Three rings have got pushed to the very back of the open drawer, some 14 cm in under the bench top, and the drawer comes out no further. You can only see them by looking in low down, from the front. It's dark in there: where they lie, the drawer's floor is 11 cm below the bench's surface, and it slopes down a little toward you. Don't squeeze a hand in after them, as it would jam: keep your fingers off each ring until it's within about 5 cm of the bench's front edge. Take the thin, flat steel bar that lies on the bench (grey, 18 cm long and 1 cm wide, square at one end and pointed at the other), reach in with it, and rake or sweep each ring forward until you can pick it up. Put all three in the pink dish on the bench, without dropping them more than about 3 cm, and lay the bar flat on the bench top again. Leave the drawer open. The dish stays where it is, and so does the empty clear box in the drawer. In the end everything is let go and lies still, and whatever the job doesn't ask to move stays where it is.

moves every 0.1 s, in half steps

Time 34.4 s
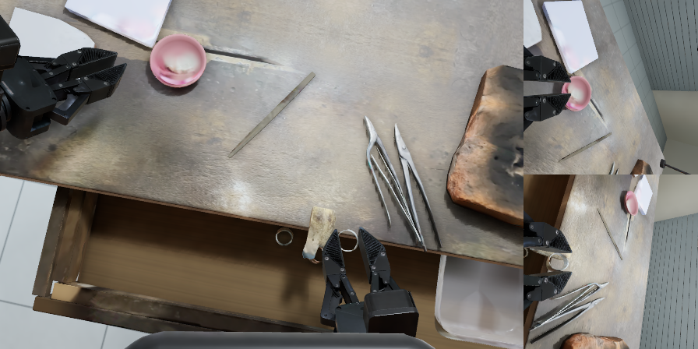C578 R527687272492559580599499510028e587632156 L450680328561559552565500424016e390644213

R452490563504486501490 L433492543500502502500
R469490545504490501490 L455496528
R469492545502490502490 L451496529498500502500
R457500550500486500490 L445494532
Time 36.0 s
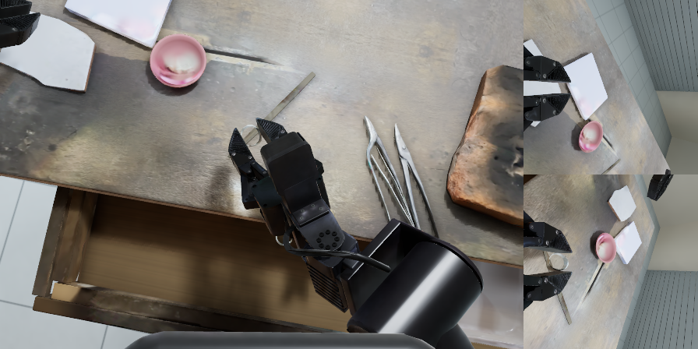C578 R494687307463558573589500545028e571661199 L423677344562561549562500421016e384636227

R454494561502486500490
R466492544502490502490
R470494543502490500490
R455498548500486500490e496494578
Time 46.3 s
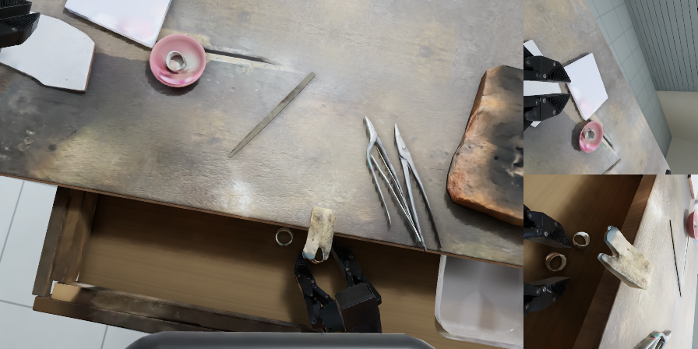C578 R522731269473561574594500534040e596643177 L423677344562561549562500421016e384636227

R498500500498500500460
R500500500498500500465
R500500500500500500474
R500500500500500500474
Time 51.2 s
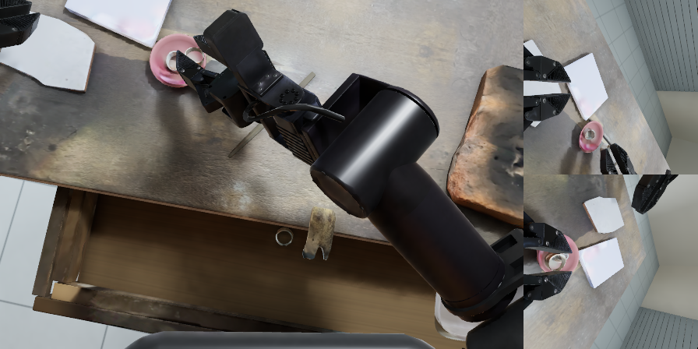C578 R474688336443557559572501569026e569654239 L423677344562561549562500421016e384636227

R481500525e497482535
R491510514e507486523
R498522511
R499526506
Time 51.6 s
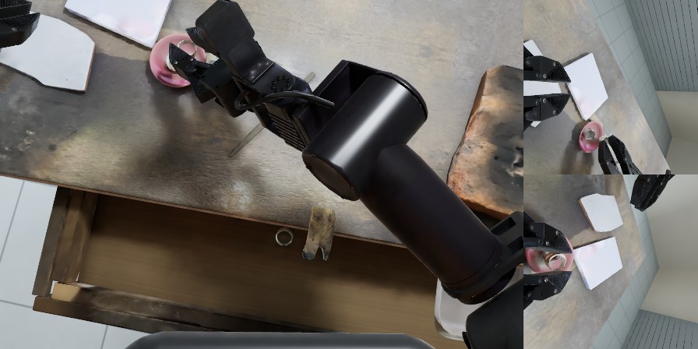C578 R472690339442557558571501570026e568652243 L423677344562561549562500421016e384636227

R497518505
R495514503
R493512504500498500490e507490513
R495510503e510488516
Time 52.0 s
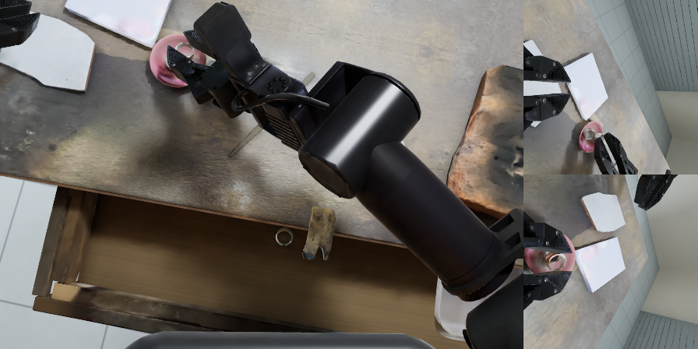C578 R470693340441557558571502570026e568652244 L423677344562561549562500421016e384636227

R502512508
R499512504
R498508500
hold
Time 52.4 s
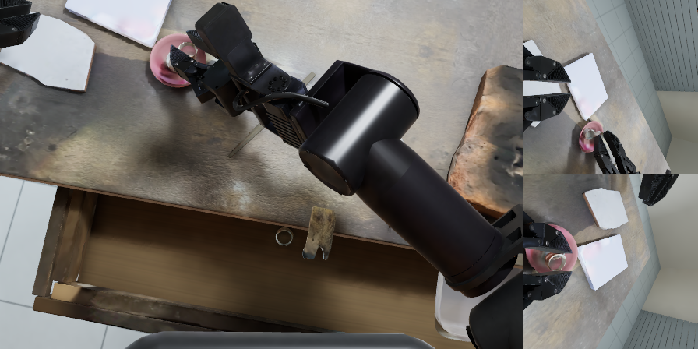C578 R471695341442557558571501570026e569651245 L423677344562561549562500421016e384636227

hold
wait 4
R500500500500500500514
R500500500500500500512
R500500500500500500509
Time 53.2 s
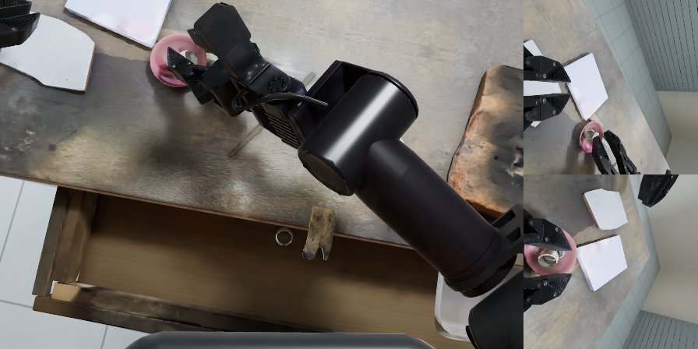C578 R471695341442557558571501571035e569651246 L423677344562561549562500421016e384636227

hold
hold
hold
hold
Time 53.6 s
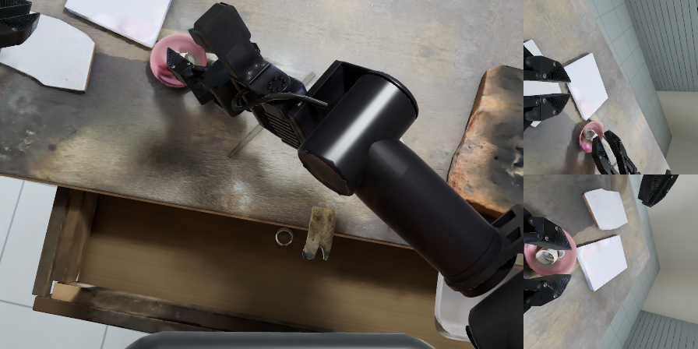C578 R471695341442557558571501571036e569651246 L423677344562561549562500421016e384636226

R502470500 L522504477500500500529
R506442499 L541506454500500500529
R508420507 L553510440500500498521
R509446506 L536512458500498498507
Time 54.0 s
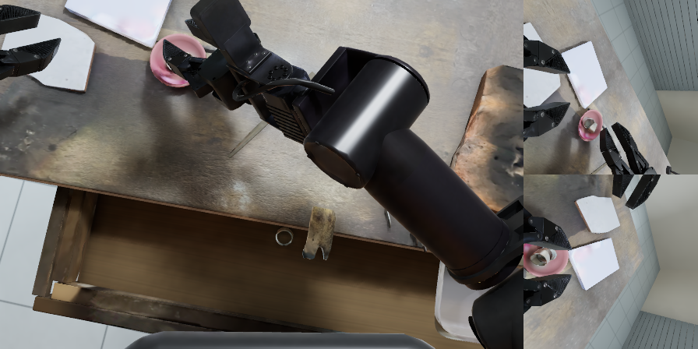C578 R471685340442557557571501571036e570650247 L430678337562561550562501422044e385638220

R533466499502502500500 L536512458
R557480488500506498500e544496487 L543508450
R571480487500508498500 L551510440
R549488490 L534510458
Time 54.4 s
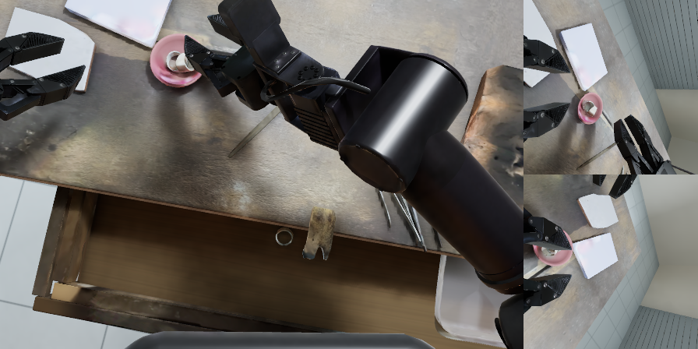C578 R480679338444558559573500569036e577649245 L438679328562561550562500422044e387640212

R551496489500506498500 L534510458500498498500
R564500482498506498500 L541508451
R576500482498508498500 L553510440500498498500
R555502488498506498500 L534508458
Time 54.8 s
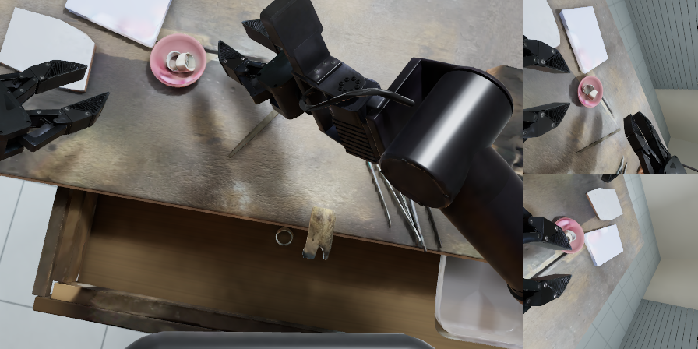C578 R492679336447559561575500566036e584649240 L446680319561560551564501423044e390641203

R552502487498504498500 L536508458
R566498482500506500500 L541508451500496500500e527510453
R580500481500508498500e541500452 L553508440e533508444
R552504485498506498500e522502467 L540508455
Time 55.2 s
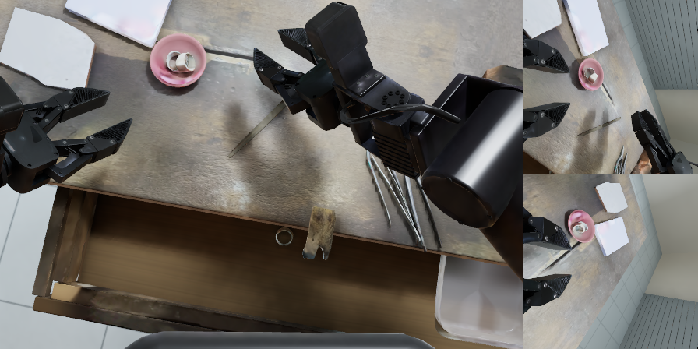C578 R504678333449559563578500563036e592648233 L453681310560560552565501424044e394642195

R552502487498506498500 L538508457
R564500482498506498500 L543508450500498498500
R578500483500508498500 L555510439
R552500487 L538510455
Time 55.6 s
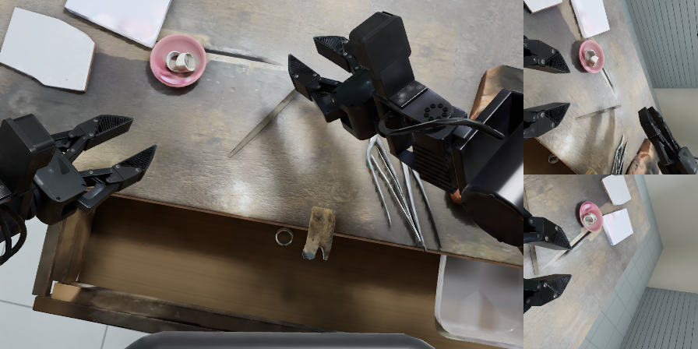C578 R515678330452560564580500560036e598646226 L462683302560560553566501424044e398641187

R554502485498504498500 L538506455498498498500
R563500480498506500500 L543506450
R578500483500508498500e530486449 L554508437499498496500
R552504485e517494464 L538508455
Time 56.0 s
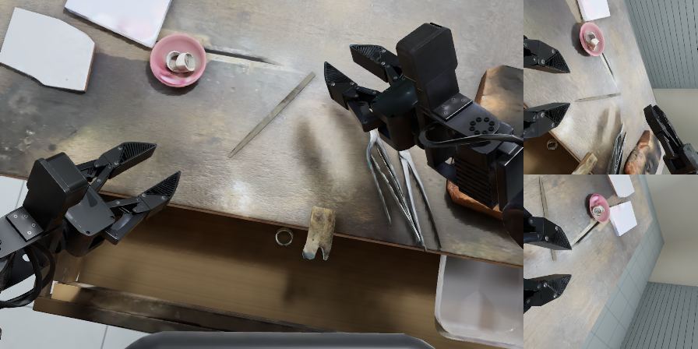C578 R527677327454560565582500557036e604643219 L469684293560559555567501426044e400638179

R552502485498506498500 L537510453
R565500480498508498500 L545506450
R577498480498508498500 L555506439499498496500
R552502485 L538506455
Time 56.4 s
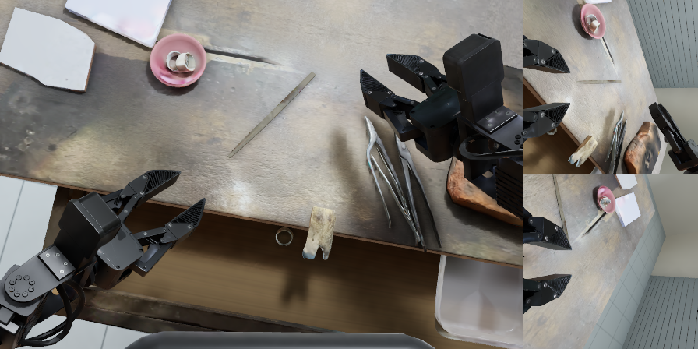C578 R539677324457561567584501554036e609640212 L478685284559558556568501427044e402634173

R525504493 L537508453
R505502497 L545508450
L555508439498500498500
L538506455
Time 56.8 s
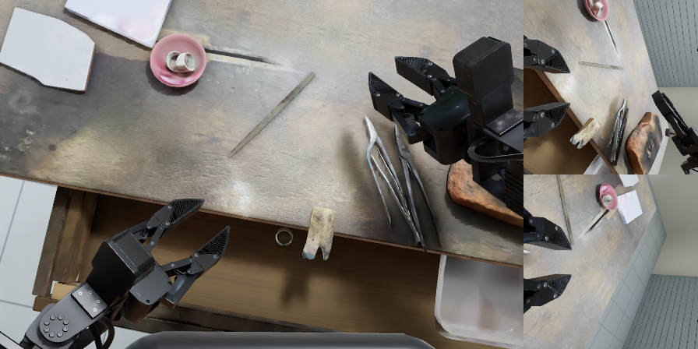C578 R540677323458562567585501553036e610639211 L485687275559558556569501427044e403631168

L536518460497498496500
L541532461500494498500
L547548449496496499500
L532530467
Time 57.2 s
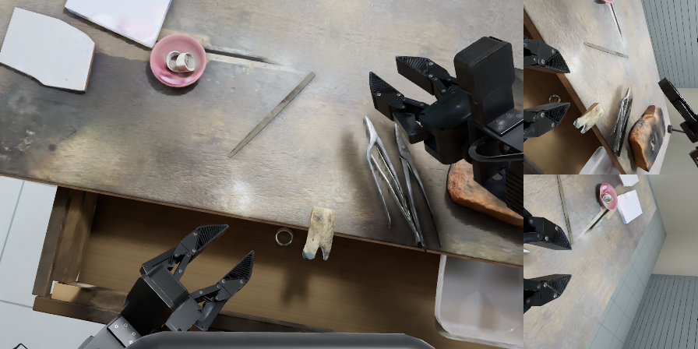C578 R541677323458562567585500553036e610638211 L493692268558558557570500429044e406630166

L521540483496496501500
L519558494496492503500e539522492
L523572491496492501500e545526492
L516544497498494500500
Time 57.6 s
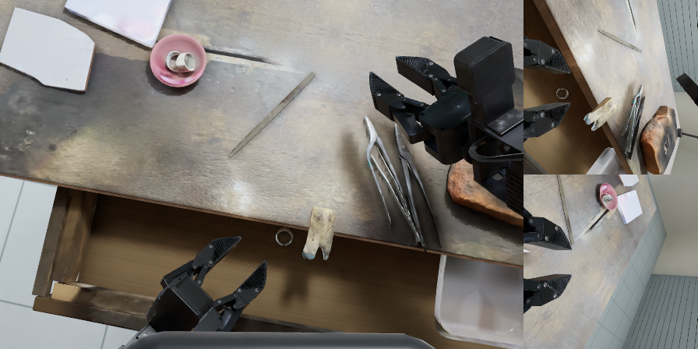C578 R541677323458562567585500553036e610638211 L497703265555560559573500432044e412634165

L515546501498494502500
L521556510498492500500
L524566507496492501500
L518544508
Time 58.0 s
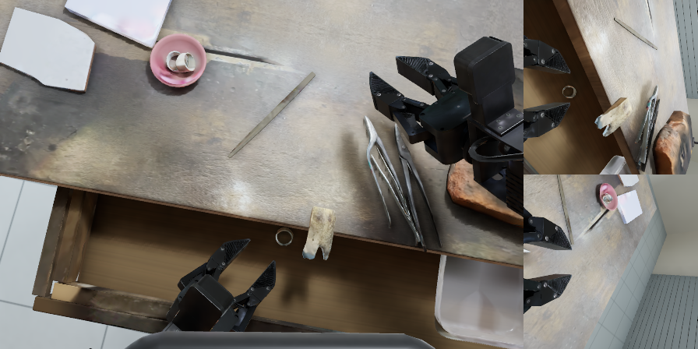C578 R541677323458562567585500553036e610638211 L500715266551562560576500435044e417639167

L521530514
L521526520e508532529
L521522522e503530532
L518518519
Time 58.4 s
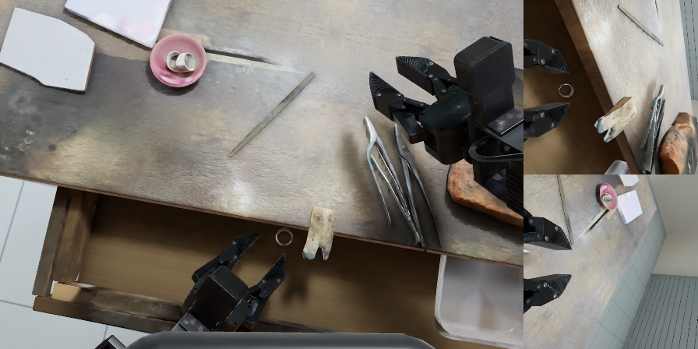C578 R541677323458562567585500553036e610638211 L504720269551562560577500436044e420644171

L515514513
L513512512
L510510510
L510508508e492512520
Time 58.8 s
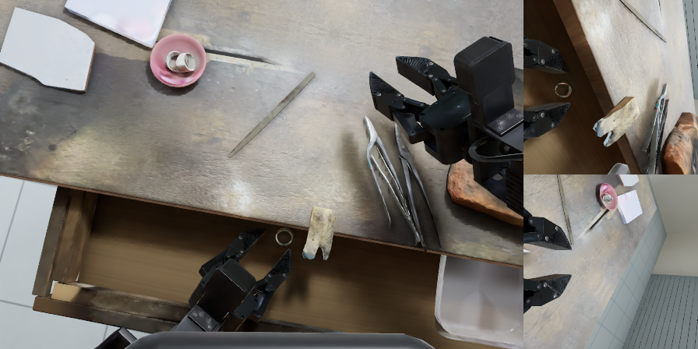C578 R541677323458562567585500553036e610638211 L506722271551562560577500436044e421646174

L509506506e488512523
L508508507
L508508507
L505506503
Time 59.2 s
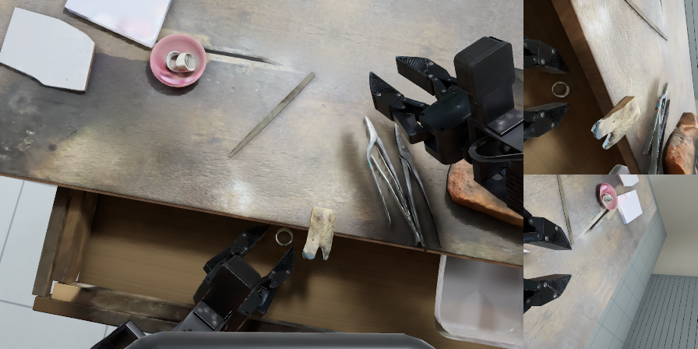C578 R541677323458562567585500553036e610638211 L507724272551562560576500435044e420648177

L504500501
hold
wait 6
L506512507
L510522510
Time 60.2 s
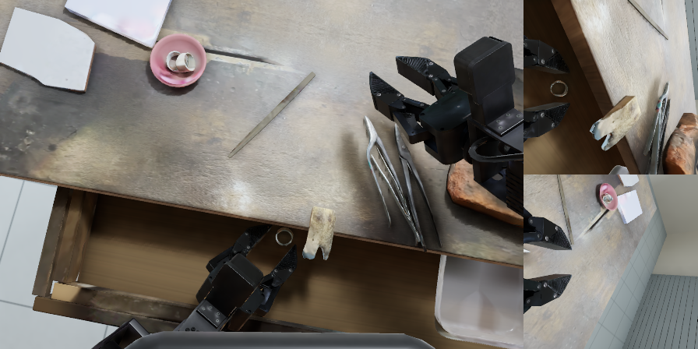C578 R541677323458562567585500553036e610638211 L508725273551562560577500436044e421649178

L510524510
L507512505
L505510505e492510520
L505512505e488510523
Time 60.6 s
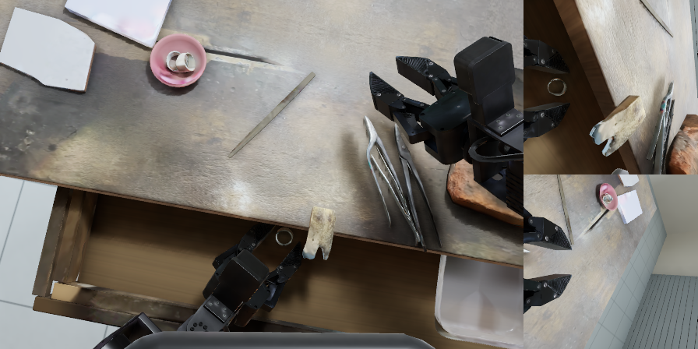C578 R541677323458562567585500553036e610638211 L510728274551561560577499436044e422651180

L503514505
L505514503
L505514503
L505512505
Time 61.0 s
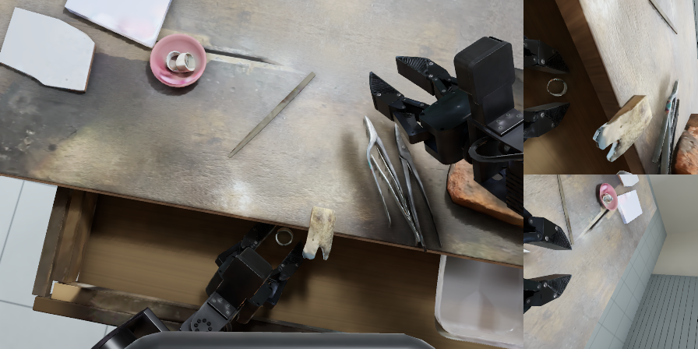C578 R541677323458562567585500553036e610638211 L511730275551562560577500436044e422652183

L503508504e492506518
L502504502500500500460e489504515
L498504500500502502460
L498504498500500502466
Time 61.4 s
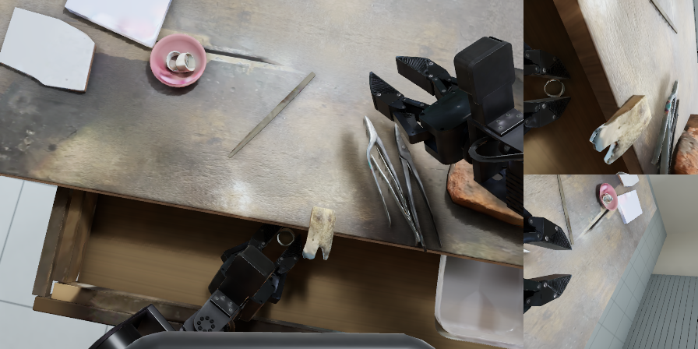C578 R541677323458562567585500553036e610638211 L512731276551561561577500436028e421653185

L498504498500500502473
L497504496498502500473
L497504496498502500473
L496504499
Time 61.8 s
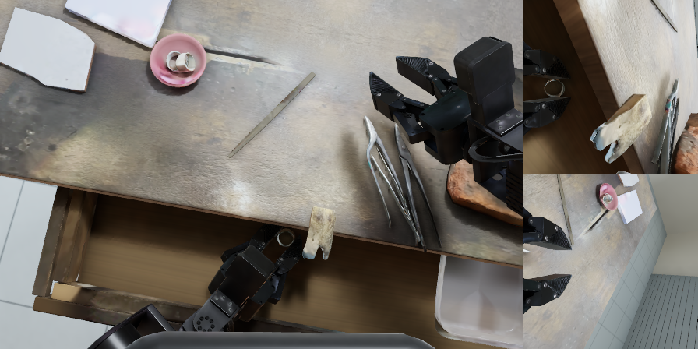C578 R541677323458562567585500553036e610638211 L512731276551561560576500435028e420653184

L496504499
L498504498
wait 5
L473472477
L449442453
L446416448
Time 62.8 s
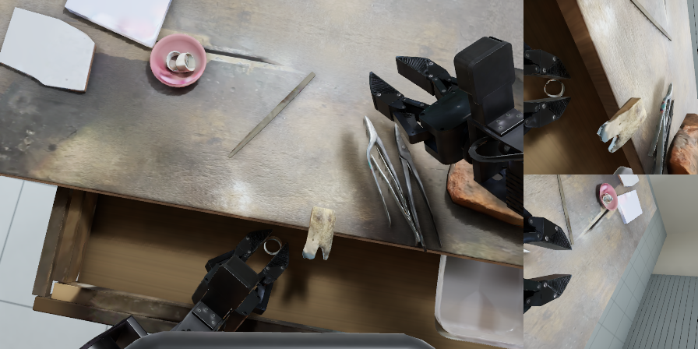C578 R541677323458562567585500553036e610638211 L505724271550562560576500435028e414648180

L450412449
L463400469504500497490
L474394485505500495490
L480388502505500493490
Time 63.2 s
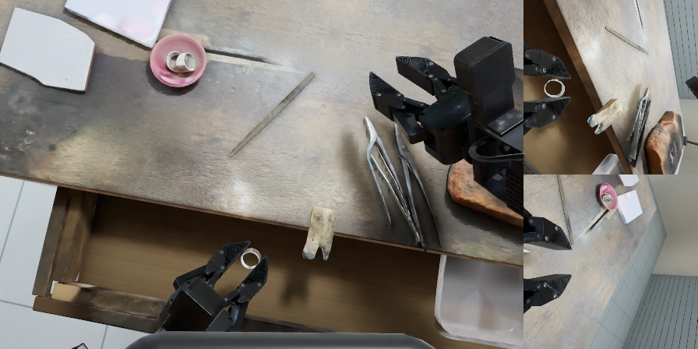C578 R541677323458562567585500553036e610638211 L497704266551560561576500435028e403637174

L479388508505500495490e475456477
L476402540505500495490e490480490
L471422565
L470450582
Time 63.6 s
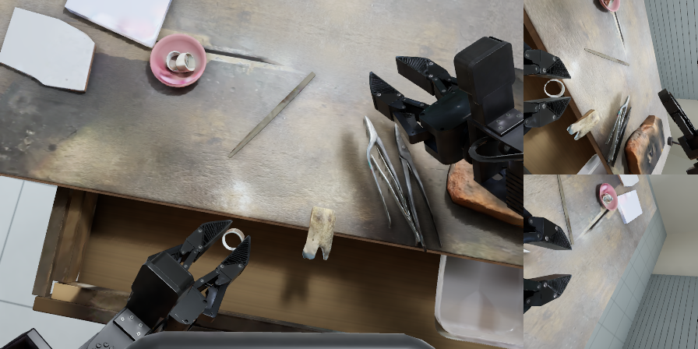C578 R541677323458562567585500553036e610638211 L492690271553560560576499435028e400633173

L479468586508498498490
L481482584
L481484584
L481486584
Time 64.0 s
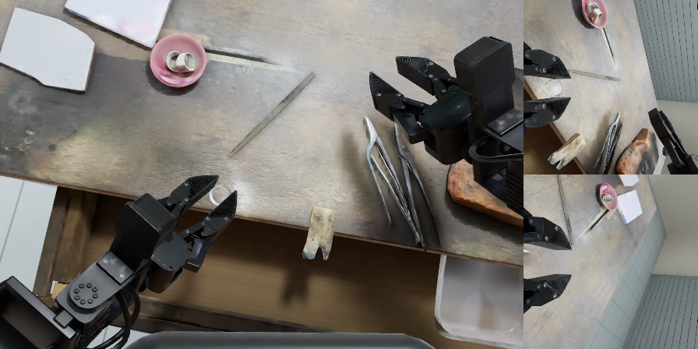C578 R541677323458562567585500553036e610638211 L487688288553559561576500435028e404642181

L481488584
L489486553
L489486553
L489492562
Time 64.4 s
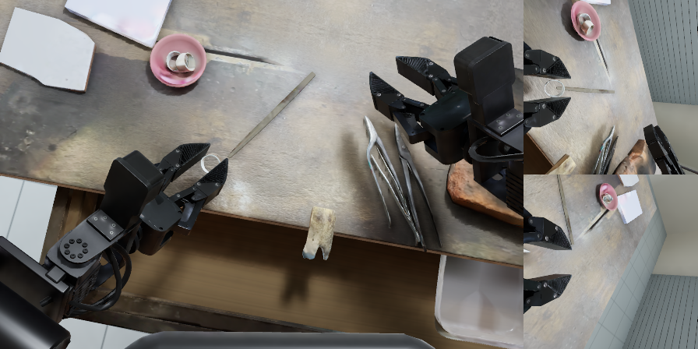C578 R541677323458562567585500553036e610638211 L484688299553559561576500435028e405648189

L480488582
L491486553
L491486553504500497490
L489492562
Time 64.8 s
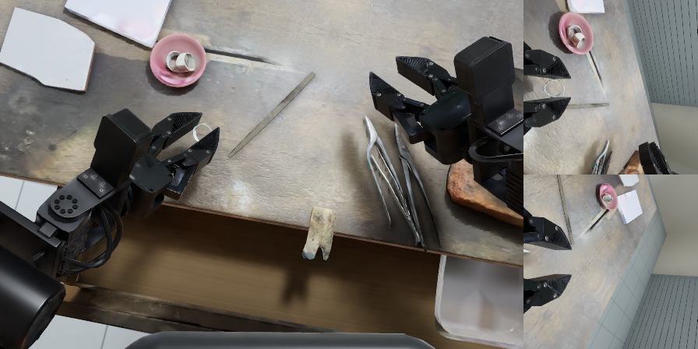C578 R541677323458562567585500553036e610638211 L481688310553559561576499435028e407652198

L480488580
L490486551
L490486551
L489492562
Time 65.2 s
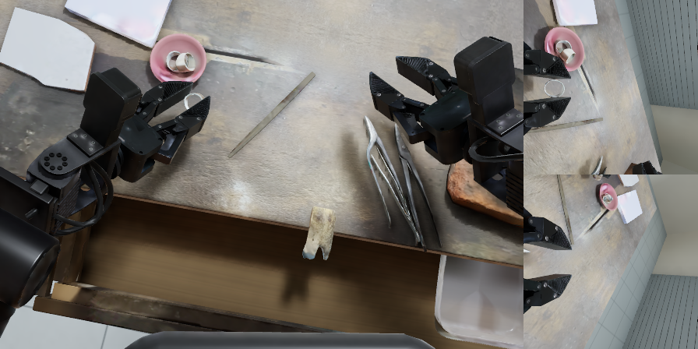C578 R541677323458562567585500553036e610638211 L478688321553559561576499435028e407655207

L482490577
L490488551e510508539
L492492549e512508536
L493500553
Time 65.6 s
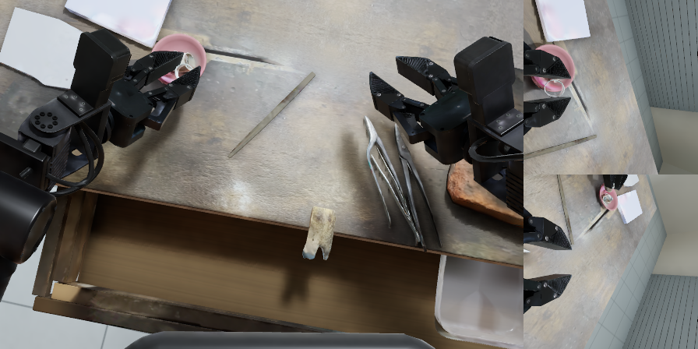C578 R541677323458562567585500553036e610638211 L474688332553559562576500435028e408656216

L490498557
L493496546
L498494529
L503504516
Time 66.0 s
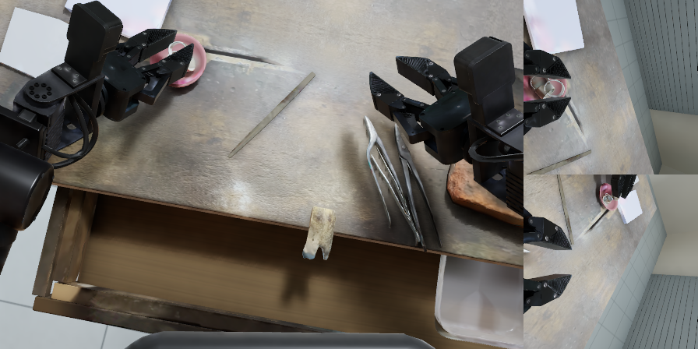C578 R541677323458562567585500553036e610638211 L472689339552558562577500436028e409656222

L506514509
L503518505
L505512505
L505508503
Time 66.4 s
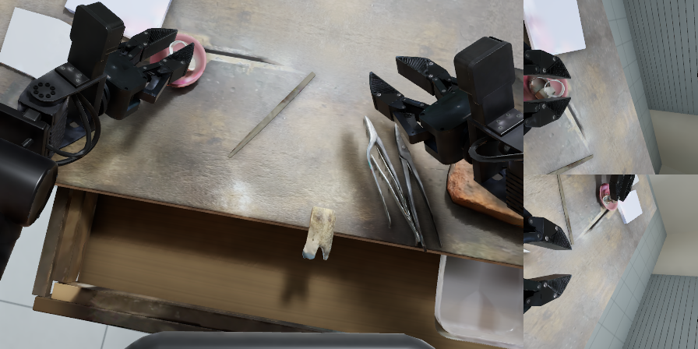C578 R541677323458562567585500553036e610638211 L472692341553557563576500435028e409656223

L505510503
L504514501
L504520499
L504522497
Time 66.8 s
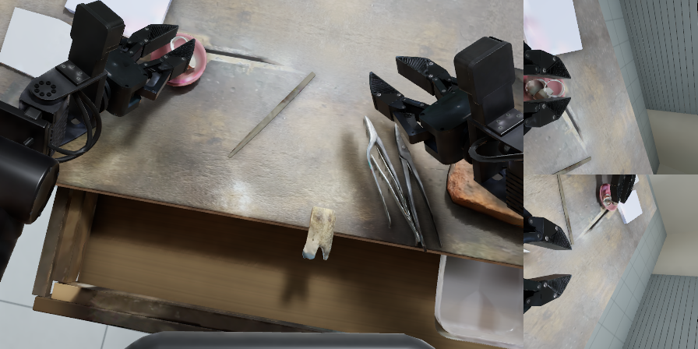C578 R541677323458562567585500553036e610638211 L472692342553556563576501435028e409656223

L501520494
L500520492
L502518491
L502518491
L500518492
L502518491
L502518491
L502518491
L502518491496502501514
L502518491496502501512
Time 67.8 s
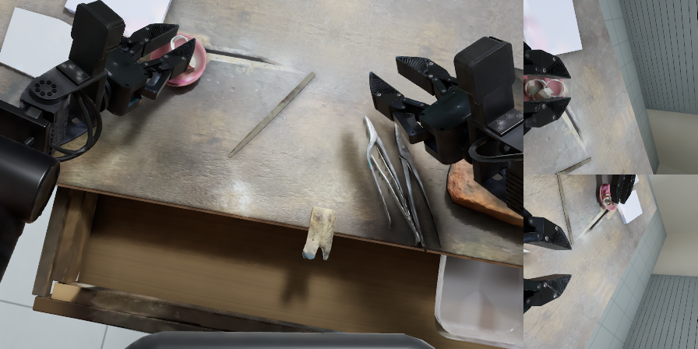C578 R541677323458562567585500553036e610638211 L472694342553557563576501435031e409656223

L502518491496500501509
L505500497
L504496499
L504496501
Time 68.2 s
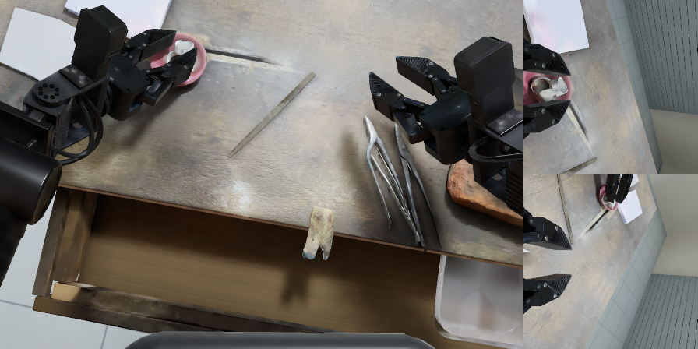C578 R541677323458562567585500553036e610638211 L472696341553558562576500435037e409656223

L502496502
L496460499
L487424497
L455414499504500501522
L428430497502500502522
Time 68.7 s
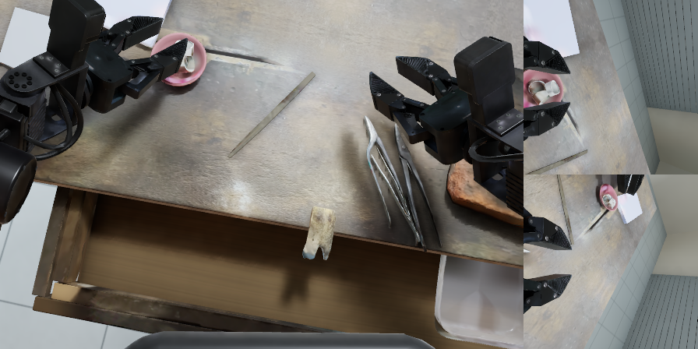C578 R541677323458562567585500553036e610638211 L467683340554557562575499434048e406655223

L412446490500498502516
L414448490502498502506
L445472493
L477494499
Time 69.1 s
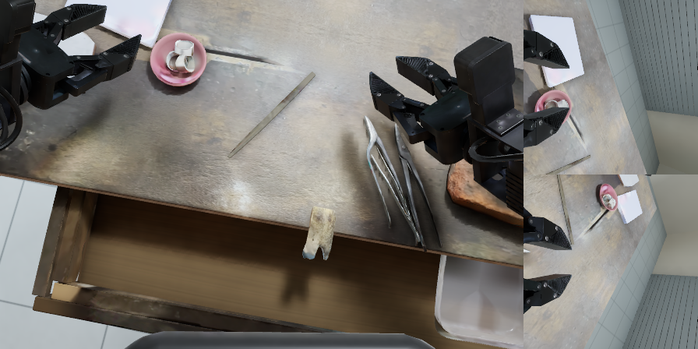C578 R541677323458562567585500553036e610638211 L454675338553557563576500435058e399651220

hold
hold
hold
hold
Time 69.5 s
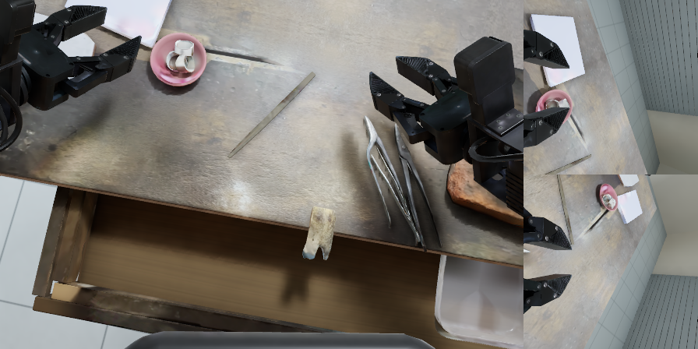C578 R541677323458562567585500553036e610638211 L454675338553557562576500435058e399651220

hold
hold
hold
hold
